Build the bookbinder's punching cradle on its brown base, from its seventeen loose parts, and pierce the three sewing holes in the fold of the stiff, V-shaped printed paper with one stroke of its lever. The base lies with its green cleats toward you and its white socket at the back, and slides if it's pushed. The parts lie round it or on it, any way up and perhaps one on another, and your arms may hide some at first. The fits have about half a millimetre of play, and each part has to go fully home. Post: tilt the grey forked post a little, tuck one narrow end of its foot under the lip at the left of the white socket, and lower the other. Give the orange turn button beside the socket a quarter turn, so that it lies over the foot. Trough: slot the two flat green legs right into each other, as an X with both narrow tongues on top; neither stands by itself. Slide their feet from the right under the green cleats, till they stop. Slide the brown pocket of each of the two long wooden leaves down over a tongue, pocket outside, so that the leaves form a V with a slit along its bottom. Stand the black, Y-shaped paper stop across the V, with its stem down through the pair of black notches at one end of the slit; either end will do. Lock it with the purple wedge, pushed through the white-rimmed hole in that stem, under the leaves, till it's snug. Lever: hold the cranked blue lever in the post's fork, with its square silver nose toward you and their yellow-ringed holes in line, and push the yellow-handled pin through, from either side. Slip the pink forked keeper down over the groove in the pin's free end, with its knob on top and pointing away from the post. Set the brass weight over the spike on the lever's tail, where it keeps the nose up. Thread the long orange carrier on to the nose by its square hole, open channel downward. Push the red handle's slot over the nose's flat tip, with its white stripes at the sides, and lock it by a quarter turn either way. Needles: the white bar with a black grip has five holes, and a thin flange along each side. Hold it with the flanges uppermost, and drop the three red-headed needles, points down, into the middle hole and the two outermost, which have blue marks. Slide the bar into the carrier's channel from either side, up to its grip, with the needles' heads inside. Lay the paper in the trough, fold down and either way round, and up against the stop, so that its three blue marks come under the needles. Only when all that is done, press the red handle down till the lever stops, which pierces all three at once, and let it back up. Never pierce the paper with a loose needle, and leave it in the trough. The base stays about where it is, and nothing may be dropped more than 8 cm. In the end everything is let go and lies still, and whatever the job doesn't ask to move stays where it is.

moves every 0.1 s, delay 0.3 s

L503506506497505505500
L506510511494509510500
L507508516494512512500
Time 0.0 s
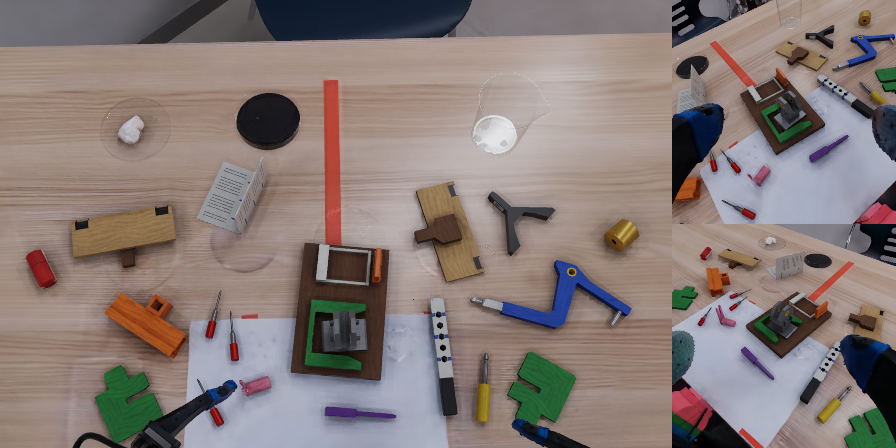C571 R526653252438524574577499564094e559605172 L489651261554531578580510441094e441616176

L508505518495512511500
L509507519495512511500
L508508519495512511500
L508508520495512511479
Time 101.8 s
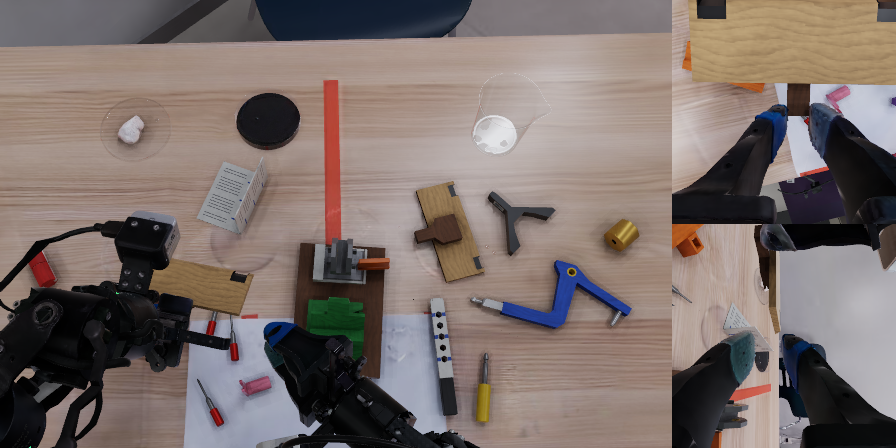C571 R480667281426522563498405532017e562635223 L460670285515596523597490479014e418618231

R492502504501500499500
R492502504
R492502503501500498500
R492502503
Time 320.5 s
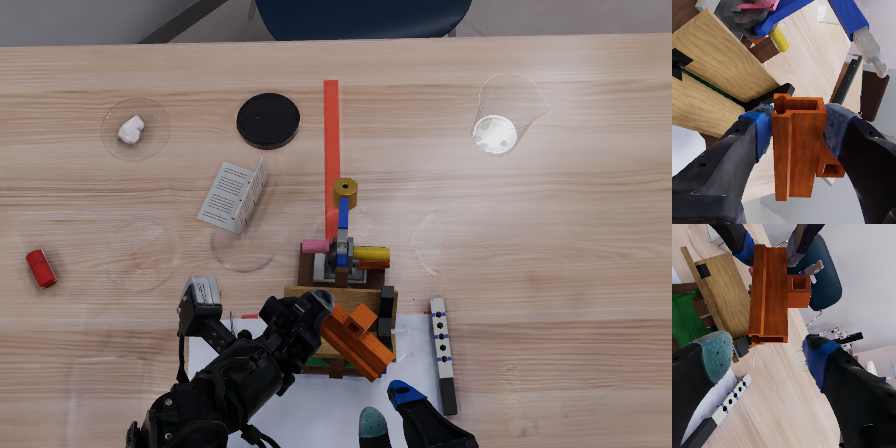C571 R508664267462521590540416537045e560624187 L496667290555554564540416536030e467638202

L493501494
L497500497
Re494499496 L499501498e491500499
Re495499496 Le492500500
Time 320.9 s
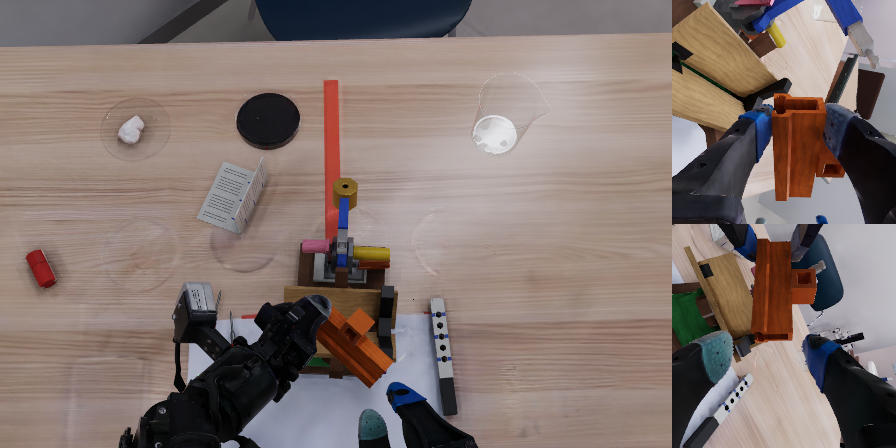C571 R508665266462522590540416537045e559624186 L495665288555553564540415536030e461638200

L499501499
hold
hold
hold
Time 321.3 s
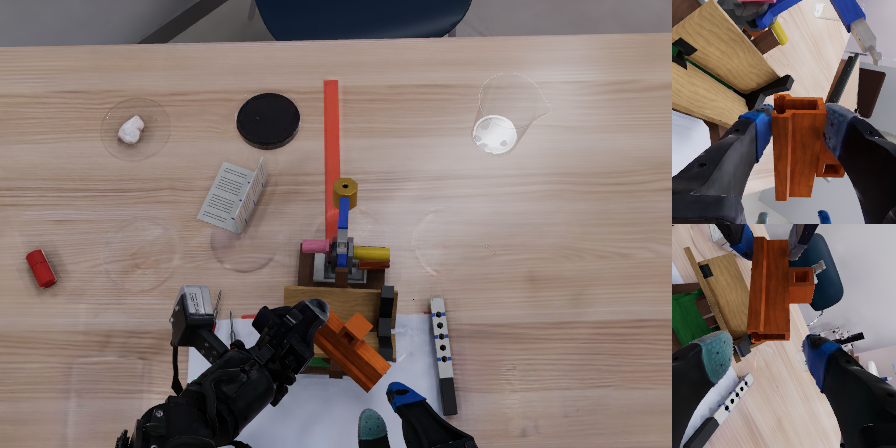C571 R508665266462521590540416537045e558624186 L495666287556553564539416536030e460638200

hold
R497502507501500499500
R494504512
R494503515502500499500
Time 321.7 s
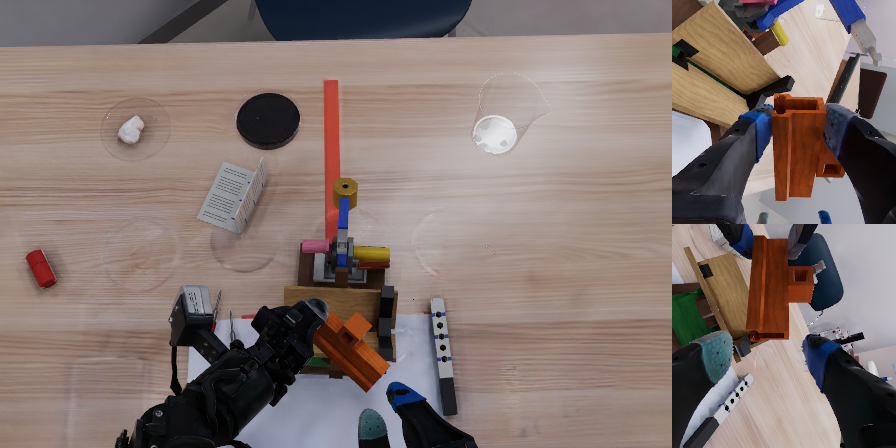C571 R508665267462521590540416537045e557625186 L495666287555554564540416536030e459638200

R495501513
R496501510
R496500509
R496500508
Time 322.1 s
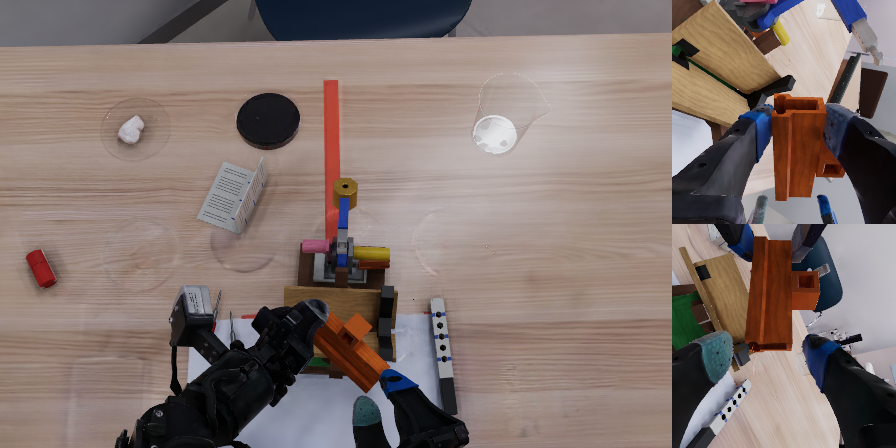C571 R506666270462521590539415536045e556627188 L495666287555554563540416536030e459638200

R497500506
R497500506
R497501507
R497500506
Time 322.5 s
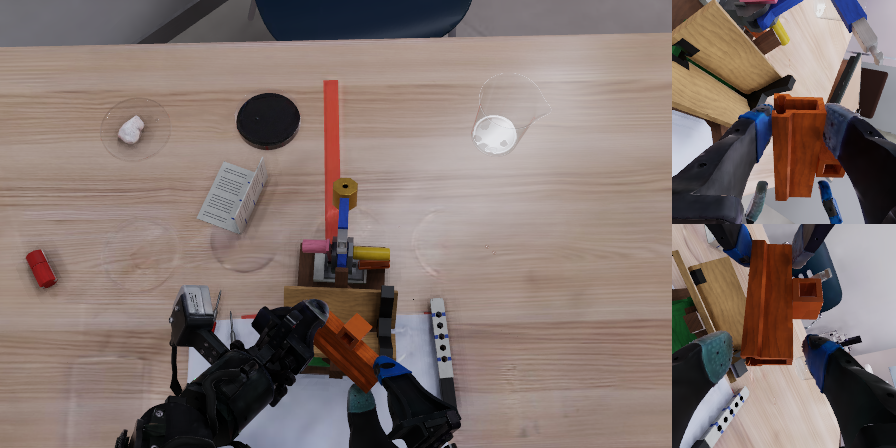C571 R505667273462521590538415536045e554629189 L495666287555554563540416536030e459638200

R498499503
R499499502
R499499502500500500474
R499498502500500500474e496500498
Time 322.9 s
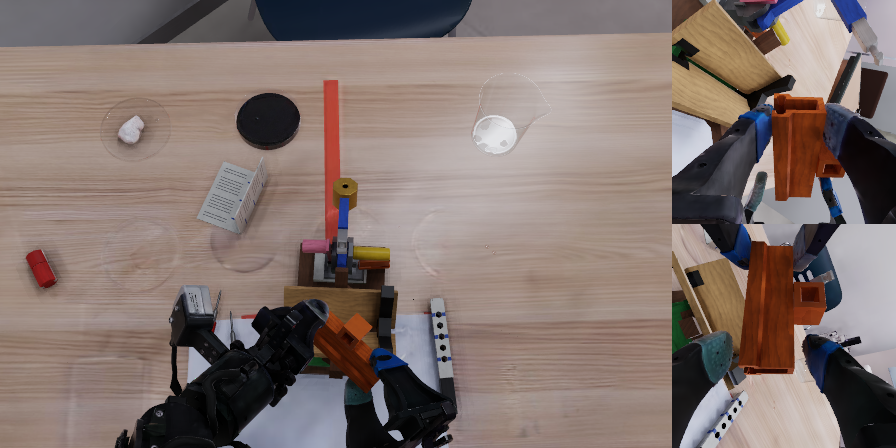C571 R504667275462521590538415536045e553630191 L495666287555554563540416536030e459638200

R499498502500500501485
R500499501500500501490
R500499500500500500490
R500499500500500500490
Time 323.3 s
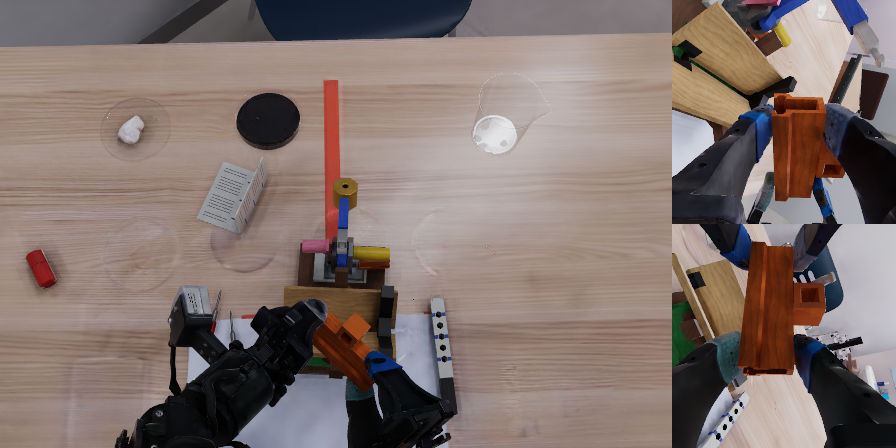C571 R504667275462521590538415536030e553630191 L494666287555554564540416537030e459638200

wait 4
L500500500500500501514
L500500500500500501514
L500500500500499500510
L498501501
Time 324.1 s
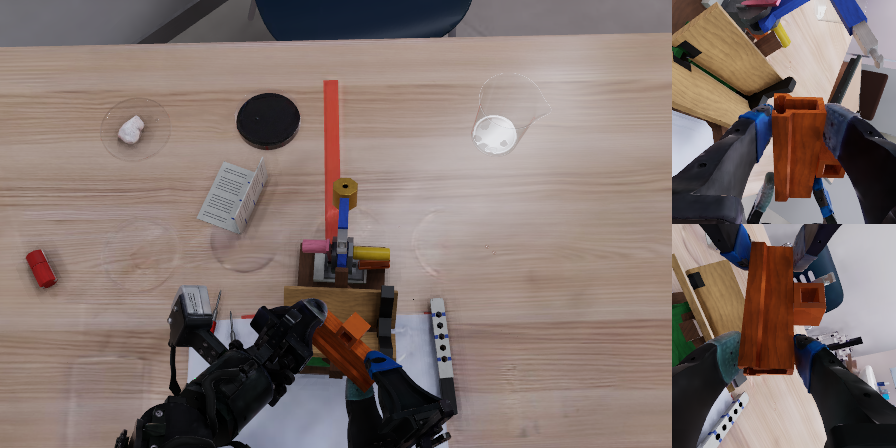C571 R504667275462521590538415536030e553630190 L495666287555554564540416537032e459638200

hold
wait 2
L492494492
L486487484501500501500
R500495505498492500490 L481487484507503504500
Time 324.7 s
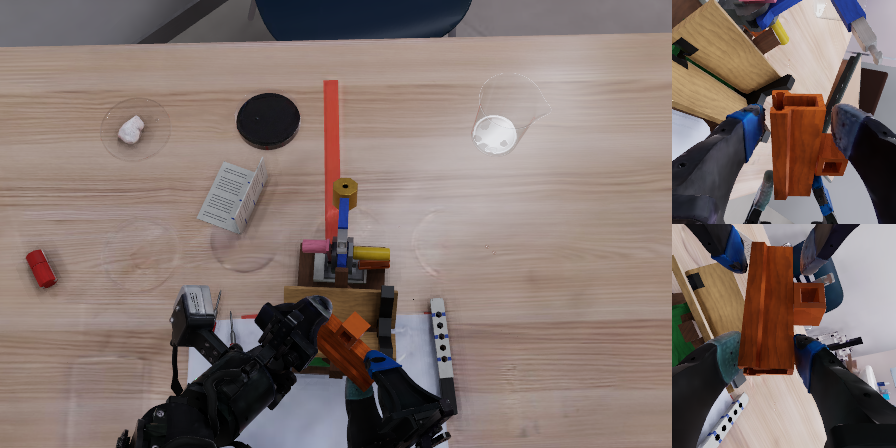C571 R504667275462521590538415536030e553630190 L495666287555554564540416536042e459638199

R500491510496484500490 L480492488512506506500e475489484
R504488514497482499490 L482496492514508507500e475490488
R503487515497482500490 L482501493514508508500
R502487515497482500490 L483502495514508508500
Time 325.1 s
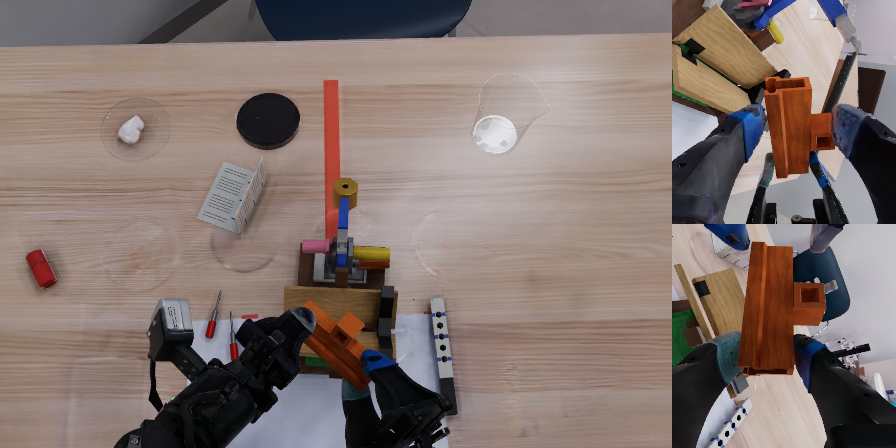C571 R503666276452525584535417544030e556630193 L490660283556549567544414526043e455635194

R503487515497482500490 L483503495514508508500
R503488515497482500490 L483502496515508508500
R504488515496482499490 L483502495514507509500
R505489516496482499490 L483502495514507509500
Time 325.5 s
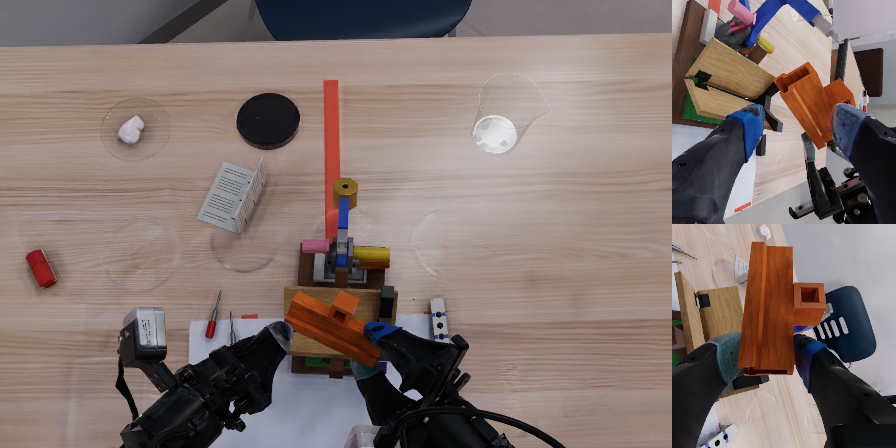C571 R503662280432529567523422558030e566630202 L485658281560538570554416501043e448632191

R505491516496482499490 L484501496515508508500
R504496515498489499490 L484502496514508508500
R503502512499495499490 L484501497514508508500
R501507507499497499490 L484500498515508508500
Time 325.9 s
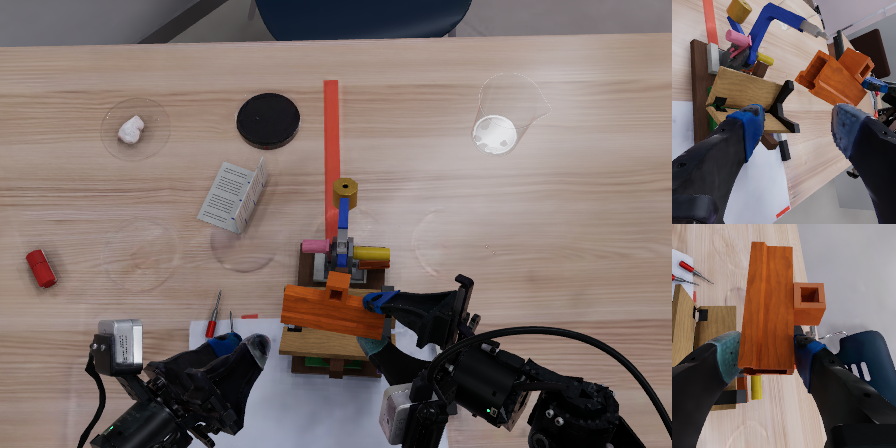C571 R504658285418532547509425566030e571630212 L480657280563530571560423479043e443630190

R502507508 L483499499516507508500
R501504505 L483499499516507507500e475491510
R500502502 L484498499516507507500e456480517
L486501496514510509500
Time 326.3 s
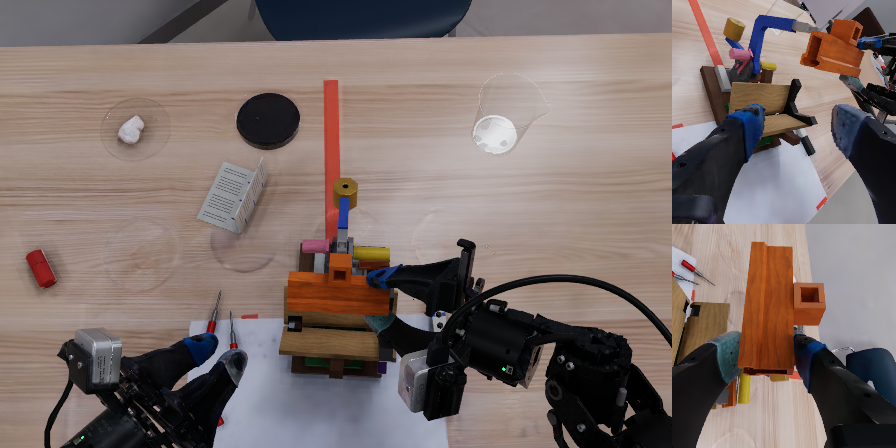C571 R505658289414533540503426567030e572630220 L475657277570521569564439454043e436628192

L485502495514511510500
L484500497515510509500
L485501497515509509500
Re505496503 L484499499515508509500
